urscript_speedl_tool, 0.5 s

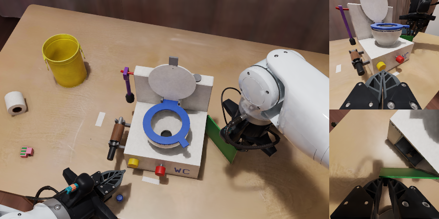R 173 736 342, -7 100 -4, -57 -1 82, 8. L -100 733 266, 62 42 66, 73 0 -68, 0. Camera 809, 0 86 51, 100 0 0

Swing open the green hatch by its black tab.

speedl(in_tool([-0.133, 0.081, -0.007, -0.16, -0.65, -1.60]), a=5) # right
rq_move(246) # right
speedl(in_tool([0.000, 0.000, 0.000, 0.00, 0.00, 0.00]), a=5) # left
rq_move(255) # left
